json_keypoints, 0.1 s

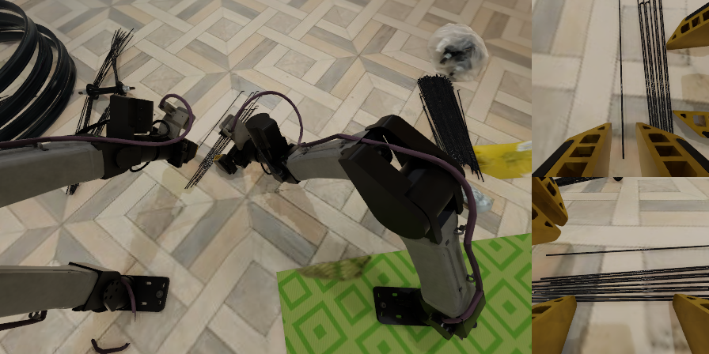R 389 131 12, 42 78 -47, 88 -48 0, 94. L 362 231 51, 56 -28 -78, -44 -90 0, 23. Camera 53 1 553, 40 3 -91, 4 -100 -1
{"right": {"points": [338.8, 37.7, 67.8, 339.2, 158.2, 11.7, 439.7, 103.5, 11.7]}, "left": {"points": [294.7, 264.4, 144.5, 352.8, 212.1, 51.0, 371.7, 250.3, 51.1]}}

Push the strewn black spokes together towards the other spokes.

{"left": {"points": [295.3, 264.7, 125.3, 353.4, 212.2, 31.9, 372.4, 250.5, 32.0]}}
